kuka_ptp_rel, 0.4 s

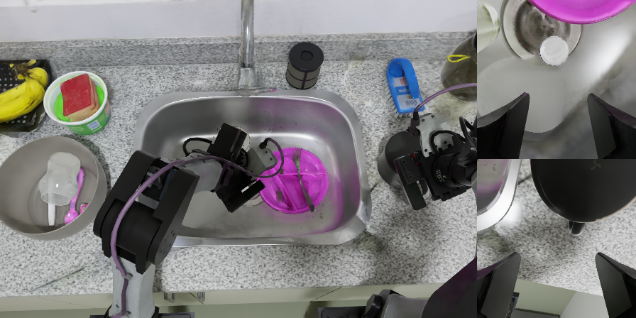R joints -28 82 62 -53 -13 -47, 251 -352 273, 33 7 -94, 35 -94 6, 86. L joints -27 118 58 -10 14 32, 322 40 98, 19 -36 -91, -88 -48 1, 67. Camera -4 37 1024, 41 -1 -91, -3 -100 0

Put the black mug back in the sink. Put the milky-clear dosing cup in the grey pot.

R: PTP_REL {A1 -3.42, A2 2.47, A3 0.58, A4 0.81, A5 -1.74, A6 -0.28}
R: GRIP(87.0)
L: PTP_REL {A1 -1.30, A2 3.51, A3 1.43, A4 2.28, A5 -0.45, A6 -1.19}
L: GRIP(66.5)
